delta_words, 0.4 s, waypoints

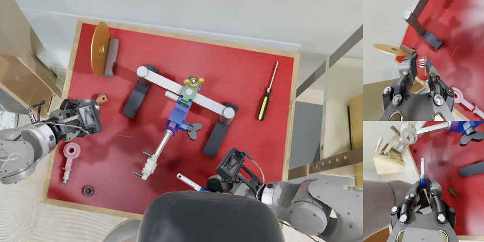R 61 1111 25, -83 54 13, 47 56 68, 18. L -216 1153 226, 59 61 54, 28 47 -84, 19. Camera 1255, 0 99 17, 100 0 0

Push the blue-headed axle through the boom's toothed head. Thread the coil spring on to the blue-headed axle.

R left 44 up 28 away 15 tipnear 3 ccw 5 tipleft 6 close 18 L right 23 up 25 near 42 tipaway 11 cw 14 tipleft 2 close 19
